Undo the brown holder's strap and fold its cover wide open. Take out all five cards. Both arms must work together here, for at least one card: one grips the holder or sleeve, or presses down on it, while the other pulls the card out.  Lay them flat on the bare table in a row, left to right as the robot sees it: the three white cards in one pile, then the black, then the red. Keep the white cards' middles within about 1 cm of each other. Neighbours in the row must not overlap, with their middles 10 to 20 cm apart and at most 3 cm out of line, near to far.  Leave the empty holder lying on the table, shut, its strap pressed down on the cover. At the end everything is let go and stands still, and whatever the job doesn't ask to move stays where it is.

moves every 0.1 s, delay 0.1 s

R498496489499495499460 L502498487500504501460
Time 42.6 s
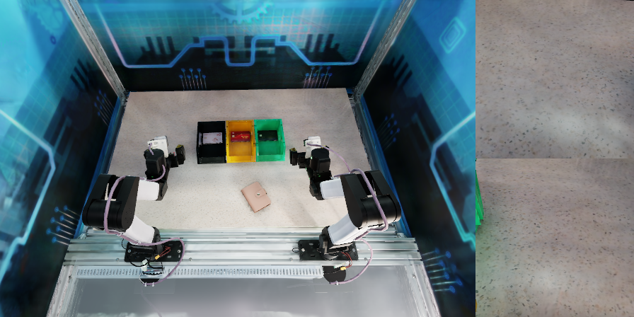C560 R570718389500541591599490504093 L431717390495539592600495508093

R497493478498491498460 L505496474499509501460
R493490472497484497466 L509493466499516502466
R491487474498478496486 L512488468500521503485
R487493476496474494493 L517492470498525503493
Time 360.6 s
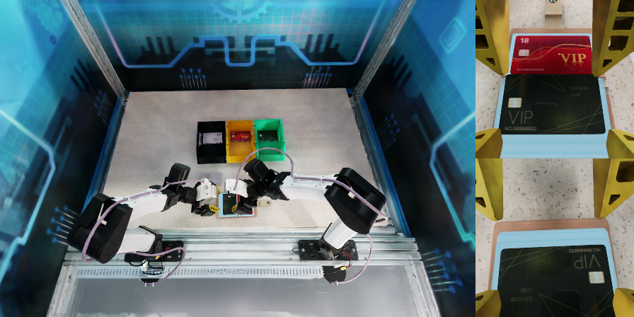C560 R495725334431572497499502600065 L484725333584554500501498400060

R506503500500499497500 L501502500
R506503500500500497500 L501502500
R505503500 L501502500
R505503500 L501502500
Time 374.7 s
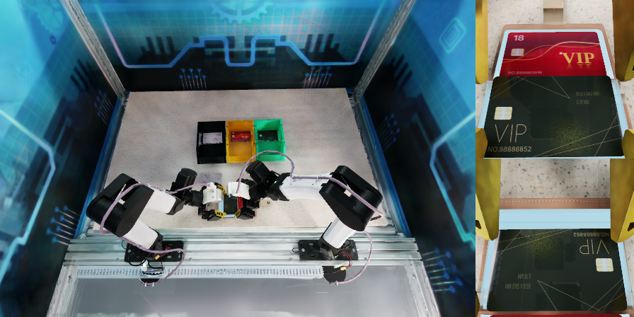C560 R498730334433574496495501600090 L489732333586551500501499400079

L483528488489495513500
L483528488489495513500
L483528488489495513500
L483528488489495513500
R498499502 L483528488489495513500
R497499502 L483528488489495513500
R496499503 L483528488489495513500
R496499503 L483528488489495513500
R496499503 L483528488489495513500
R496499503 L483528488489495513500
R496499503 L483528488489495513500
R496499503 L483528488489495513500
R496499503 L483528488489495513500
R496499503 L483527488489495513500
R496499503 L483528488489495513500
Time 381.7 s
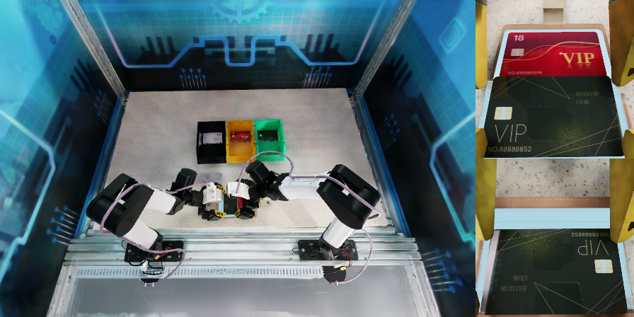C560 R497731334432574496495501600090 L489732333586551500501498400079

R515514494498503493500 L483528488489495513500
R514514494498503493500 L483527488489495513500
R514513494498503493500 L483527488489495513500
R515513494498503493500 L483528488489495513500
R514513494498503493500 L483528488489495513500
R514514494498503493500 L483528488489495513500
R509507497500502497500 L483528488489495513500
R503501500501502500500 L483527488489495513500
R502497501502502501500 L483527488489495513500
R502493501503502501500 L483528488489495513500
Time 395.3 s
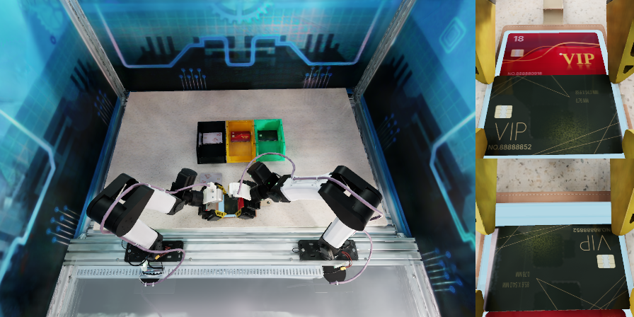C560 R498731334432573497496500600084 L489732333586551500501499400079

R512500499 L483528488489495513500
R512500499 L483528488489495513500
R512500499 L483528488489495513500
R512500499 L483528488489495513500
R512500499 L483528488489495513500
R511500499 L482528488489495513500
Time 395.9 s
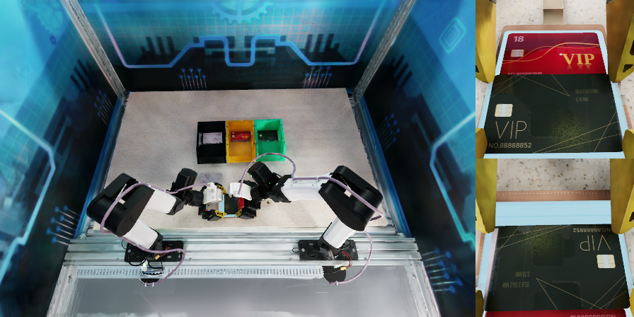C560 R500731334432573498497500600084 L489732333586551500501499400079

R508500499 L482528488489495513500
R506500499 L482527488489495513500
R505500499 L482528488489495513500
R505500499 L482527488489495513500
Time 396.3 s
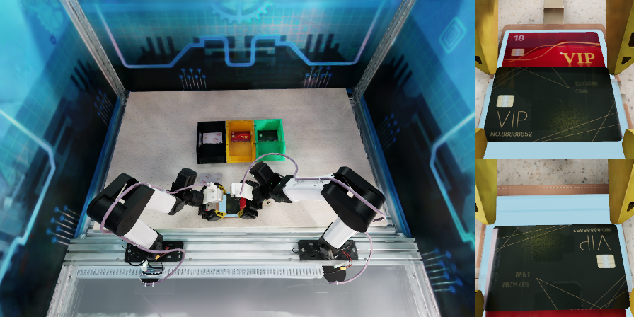C560 R500731334432573498497500600084 L489732333586551500501499400079

R505500499 L482527488489495513500
R505500499 L482527488489495513500
R504501499 L482527488489495513500
R504503499 L482528488489495513500
R504503499 L482527488489495513500
R504504499 L482527488489495513500
R504504499 L482527488489495513500
R504504499 L482527488489495513500
R504504499 L482528488489495513500
R504504499 L482527488489495513500
R503504499 L482527488489495513500
R503504499 L482527488489495513500
R503504499 L482527488489495513500
R503504499 L482527488489495513500
R503504499 L482527488489495513500
R502503498499500498514 L481530487488495514500
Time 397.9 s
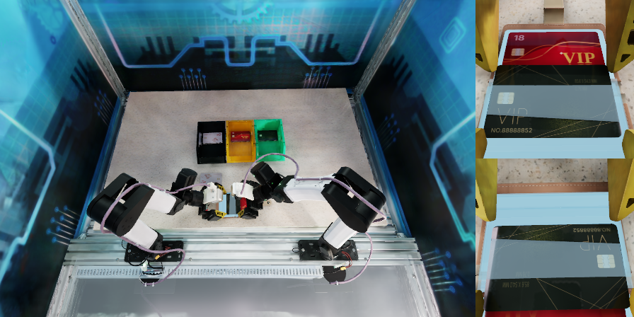C560 R501731334432573498497500600085 L489732333586551500501499400079

R500501498500500498506 L480532486487495515500
R498500499 L480532486487495515500
R496499498 L478534485486494516500
R494498498 L477535484486494517500
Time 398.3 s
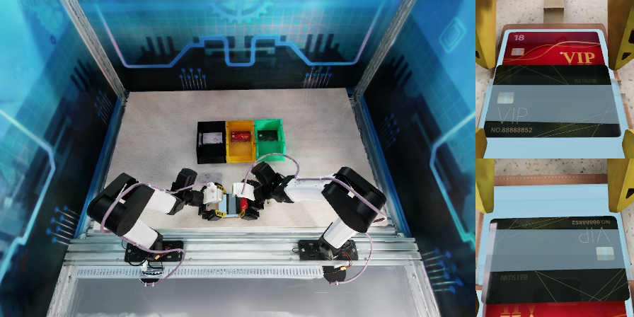C560 R502732334433574498498500600090 L489732333586551500501499400079

R493498498 L476537483485494518500
R492498499500499499500 L475539482485493518500
R491497499 L475538482485493518500
R490497500 L475538482485493518500
R491497500 L475538482485493518500
R491497500 L475538482485493518500
R490497500 L475538482485493518500
R490498500 L475538482485493518500
R490497500 L475538482485493518500
R490497500 L475538482485493518500
R490497500 L475538482485493518500
R490497500 L475538482485493518500
R490497500 L475538482485493518500
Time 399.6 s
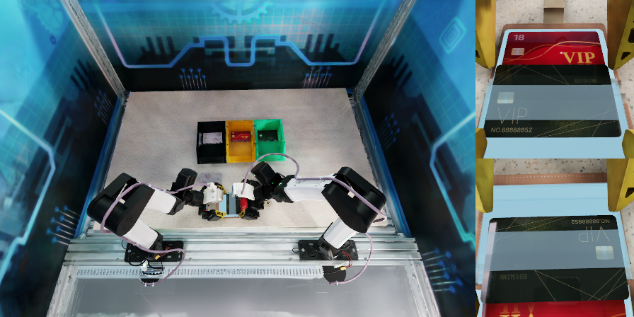C560 R502732334434575498498500600090 L489732333586551500501499400079

R492498499 L475538482485493518500
R492499500 L475538482485493518500
R494499501 L475538482485493518500
R494499501 L475538482485493518500
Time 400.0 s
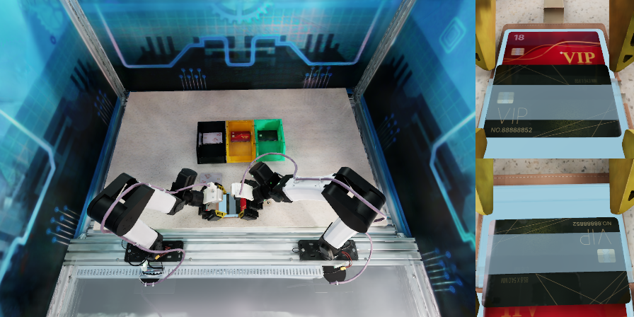C560 R501732334435576499498500600090 L489732333586551500501499400079

R494499501 L475538482485493518500
R494499501 L475538482485493518500
R494499501 L475538482485493518500
R494499501 L475538482485493518500
R495499501 L475538482485493518500
R496499500 L475538482485493518500
R497498500 L475538482485493518500
R498498500 L475538482485493518500
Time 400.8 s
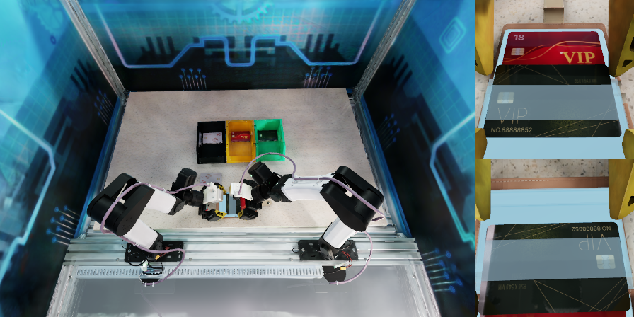C560 R500732334435576499498500600090 L489732333586551500501499400079

R498498500 L475538482485493518500
R498498500 L475538482485493518500
R498498500 L475538482485493518500
R498498500 L475538482485493518500
R498498500500500502489 L475538482485493518500
R498498500500500502489 L475538482485493518500
R498498499499499502492 L475538482485493518500
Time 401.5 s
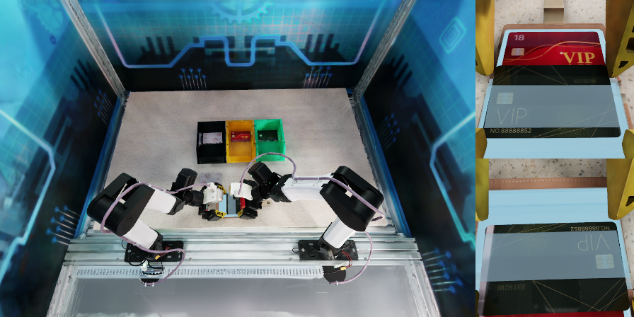C560 R500732334435576498497500600084 L489732333586551500501499400079

R499498501499500501495 L475538482485493518500
R499498500499500501495 L475538482485493518500
R499498501499500501495 L475538482485493518500
R499498500499500501505 L475538482485493518500
R499498500 L475538482485493518500
R499498501 L475538482485493518500
R499498501 L475538482485493518500
R499498501 L475538482485493518500
R499498501 L475538482485493518500
R499498500 L475538482485493518500
R499498501 L475538482485493518500
R499498500 L475538482485493518500
R499498500 L475538482485493518500
R499498500 L475538482485493518500
L475538482485493518500
R499498501 L475538482485493518500
R499498500 L475538482485493518500
R499498500 L475538482485493518500
R498498500 L475538482485493518500
R499498500 L475538482485493518500
R498498500 L475538482485493518500
R498498500 L475538482485493518500
R498498499 L475538482485493518500
R498498500 L475538482485493518500
R499498500 L475538482485493518500
L475538482485493518500
R499498500 L475538482485493518500
R498498499 L475538482485493518500
R498498499 L475538482485493518500
R498498499 L475538482485493518500
R499498500 L475538482485493518500
R499498500 L475538482485493518500
R500500500 L475538482485493518500
R502501500500500500500 L475538482485493518500
R503501499 L475538483485493518500
R505501500 L475538482485493518500
R507502500 L475538482485493518500
R509502500 L475538482485493518500
R511502500 L475538482485493518500
R512502499 L475538482485493518500
R500500500 L475538482485493518500
L475538482485493518500
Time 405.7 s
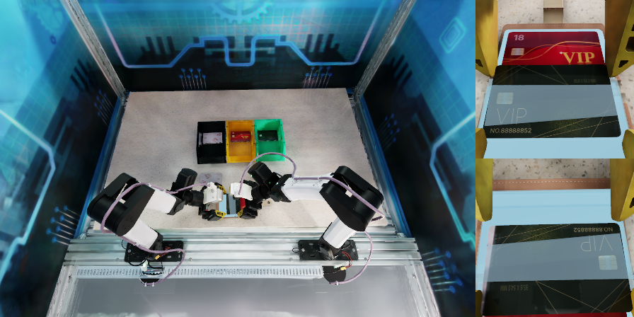C560 R500732334435576498497500600084 L489732333586551500501499400079

L475538482485493518500
L475538482485494518500
L478532484487494516510
L482526486489495514510
L485520489491496512506
L489514491492497509500
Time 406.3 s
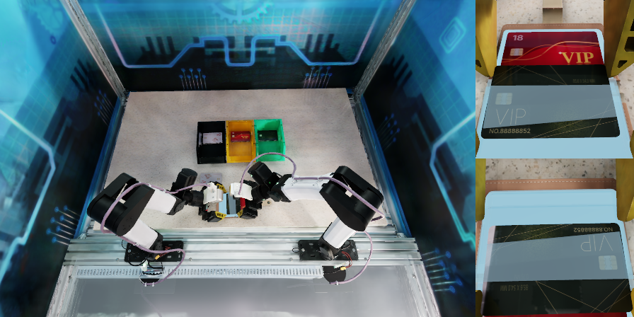C560 R500732334435576498497500600084 L489732333586551500501499400088

L492508493494498507500
L496502496496499504500
L500496498498500502500
L504491501500501499500
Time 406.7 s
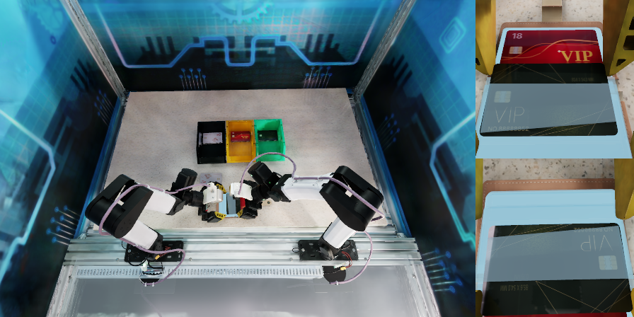C560 R500732334435576498497500600084 L489732332586552500501498400088

L503491501499500501500
L502491502497498504500
L501492502495497506500
L500492503494496508500
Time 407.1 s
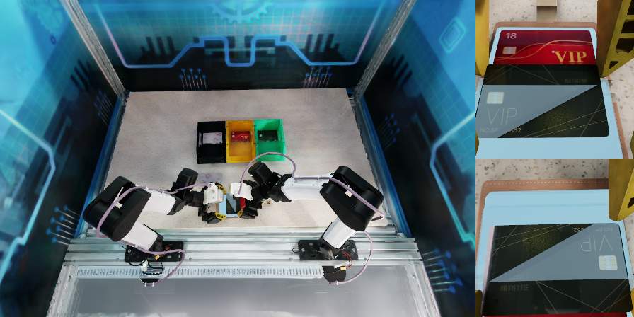C560 R500732334435576498497501600084 L489731331584554498501495400088

L500493505494496508500
L499493505494495508500
L498493504495495508500
L497494504495495509500
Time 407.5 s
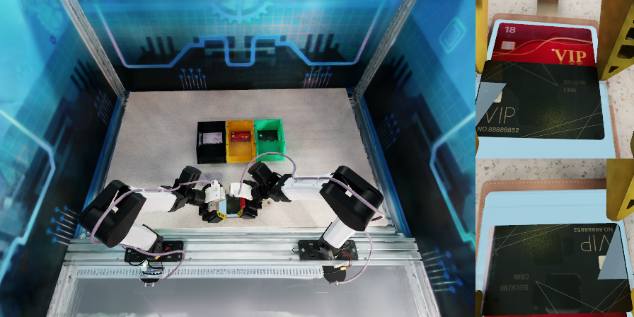C560 R500732334435576498497501600084 L489731331580560496504488401088

L498494505499497504500
L498495506504499498500
L498495507508500494500
L499496507511501491500
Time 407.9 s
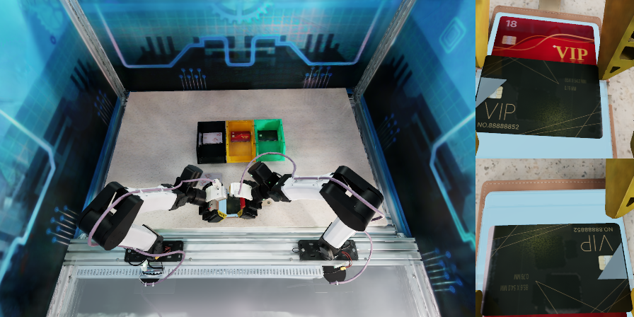C560 R500732334435576498497501600084 L489731331579562497506488401088

L500495507513502489500
L500494508514503488500
L501495507511503491500
L501496506507502494500
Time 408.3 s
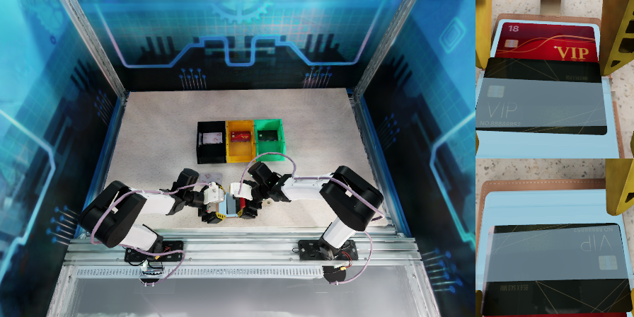C560 R500732334435576498497501600084 L488732332584555501504496400088

L501495506505502496500
L500495504504501497500
L500495504504501497500
L500495504503501497500
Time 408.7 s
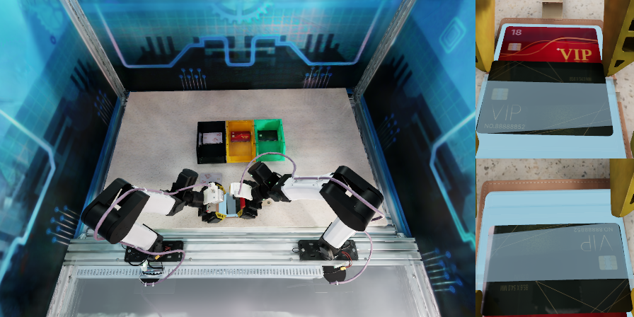C560 R500732334435576498497501600084 L489732332584554501504497400088

L500495504503501497500
L500495503503501497500
L500495503503501497500
L500495503503501497500
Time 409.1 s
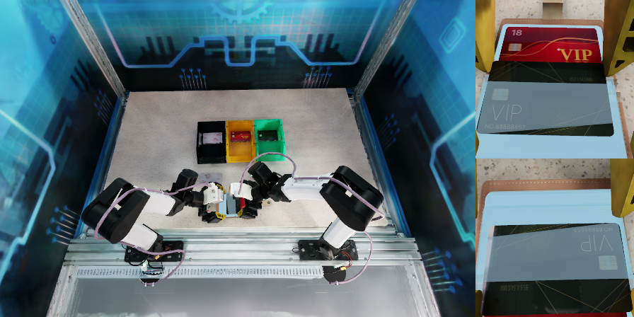C560 R500732334435576498497501600084 L489732332584554501504497400088

L500495503503501498500
L500495503503501498500
L500495503503501498500
L500495503503501498500
L500495503503501498500
L500495503503501498500
L500495503503501498500
L500495503502501498500
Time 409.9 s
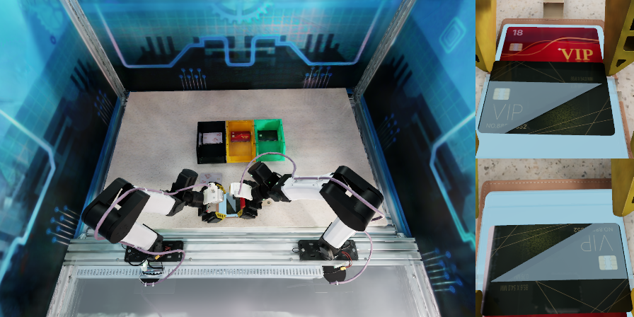C560 R500732334435576498497501600084 L488732333584554502504498400088

L501495502502501498500
L501495501
L502496500
L502496501
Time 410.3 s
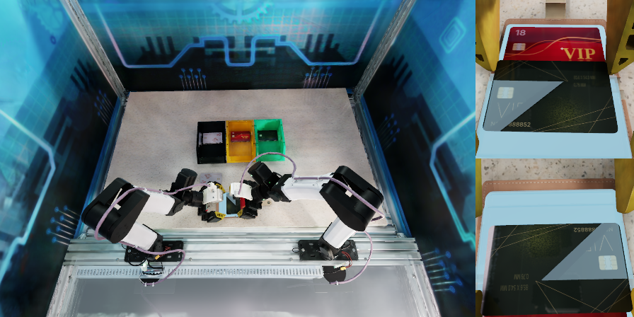C560 R500732334435576498497501600084 L488732333584553502503499400088

L501496501
L502496500
L502496501
L502496501
L501496501
L501498500
L500500500500501499500
L500501499499501499500
L500503499498501500500
L500505498
L500505498497500501500
L498508497496500502500
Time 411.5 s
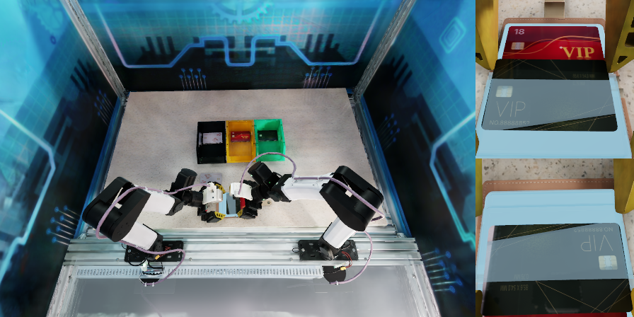C560 R500732334435576498497501600084 L488732333585553501503498400088

L496510496495499504500
L495512495495499504500
L494514494494498506500
L492517493493498507500
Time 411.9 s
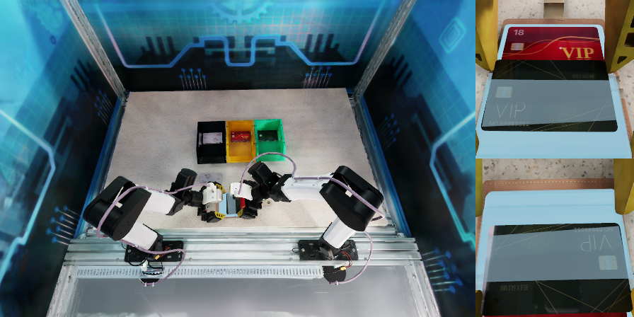C560 R500732334435576498497500600084 L488732333585553501502498400088

L491518492493497508500
L491518492493497508500
L491518492493497508500
L491518492493497508500
L491518492493497508500
L492517493493497507500
L492516493493497507500
L492516493493497507500
L492516493493497507500
R500499500 L492516493493497507500
R500497500 L491516493493497507500
R501497500 L491516493493497507500
R501496500 L492516493493497507500
R501497500 L492516493493498507500
R501498500 L492516493493498507500
R501497500 L492516493493497507500
R501497500 L492516493493497507500
R501497500 L492516493493498507500
R501497500 L492516493493497507500
R500497500 L492516493493498507500
R500497500 L492516493493497507500
R501498500 L492516493493497507500
R501498500 L492516493493498507500
R500497500 L492516493493497507500
R500497500 L492516493493497507500
R501497500 L492516493493498507500
R501498500 L492516493493497507500
R501498500 L492516493493497507500
R500497500 L492516493493498507500
R500497500 L492516493493497507500
R500497500 L492516493493497507500
R501497500 L492516493493498507500
R500497500 L492516493493497507500
R500498500 L492516493493497507500
R501498500 L492516493493497507500
R500498500 L492516493493497507500
R500497500 L492516493493497507500
R501498500 L492516493493497507500
R501497500 L491516493493497507500
R500498500 L491516493493497507500
R500498500500500500514 L491518492492497508500
R500497500500500500506 L490521490492497508500
R499498500 L489522490491497509500
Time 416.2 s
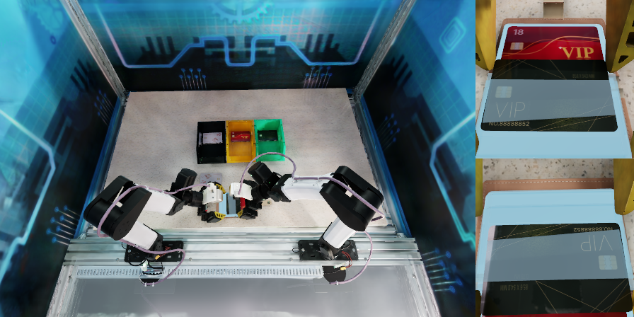C560 R500732334435576498497500600091 L488732333585553501502498400088

R497498500 L488523490491496510500
R497498500 L486525489490496511500
R497498500 L485526488489496511500
R498498500 L485526488490496511500
R498498500 L486526488490496511500
R498498501 L486526488489496511500
R498498501 L486526488489496511500
R498498501 L486525488490496511500
R498498500 L486525488490496511500
R497498500 L486526488490496511500
R497498500 L486525488490496511500
R498498501 L486525488490496511500
R498498501 L486526488490496512500
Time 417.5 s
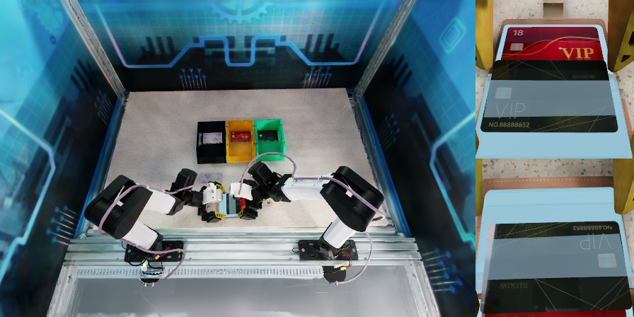C560 R501732334435576498498500600090 L488732333585552501502498400088

R498498501 L486526488490496512500
R498498500 L485526488490496512500
R498498500 L485526489490495512500
R498498500 L485526488489495512500
R498498501 L485526488489496512500
R498498501 L485526488490495512500
R498498501 L485525488490495511500
R498498500 L485526488490496512500
R498498500 L485526489490495512500
R498498500 L485526488490496512500
R498498501 L485526488489495512500
R498498501 L485526488490495512500
R498498501 L485526488490496512500
R498498501 L485525489490495512500
R498498501 L485526489490495512500
R497498500 L485526488489495512500
R496498500 L485526489490495512500
R496497500 L485526489490495512500
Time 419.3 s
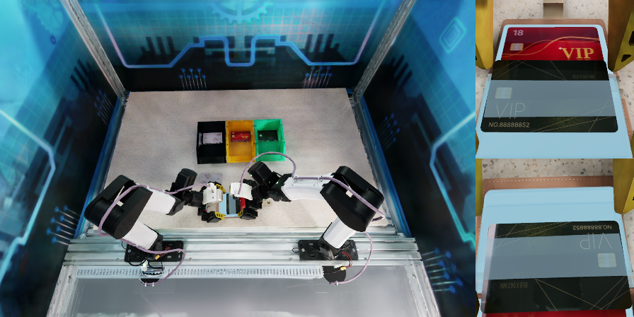C560 R500732334436576498498501600090 L488732333585552501502498400088

R495497500 L485525489490495512500
R496498499 L485526489490495512500
R497498499 L485526489489495512500
R497499498 L485526489490495512500
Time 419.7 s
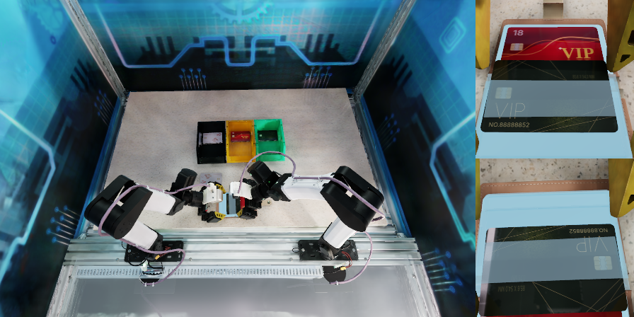C560 R500732334435576498498501600090 L488732333585552501502498400088

R497499498 L485526489490495512500
R497499499 L485526489490495512500
R497499499 L485526489490495512500
R497499499 L485525489490495512500
R497499498 L485526489490495512500
R497499498 L485526489490495512500
R497499499 L485526489490495512500
R497499499 L485526489490495512500
R497499499 L485526489490495512500
R497499499 L485526489490495512500
R497499499 L485526489490495512500
R497499499 L485526489490495512500
R498499500 L485526489490495512500
R498499501 L485525489490495512500
R499499501 L485525489490495512500
R499499501 L485526489489495512500
L485526489490495512500
L485526489490495512500
L485526489490495512500
L485526489490495512500
L485526489490495512500
R499501501 L485526489490495512500
L485526489490495512500
L485526489490495512500
L485526489490495512500
L485526489490495512500
L485526489490495512500
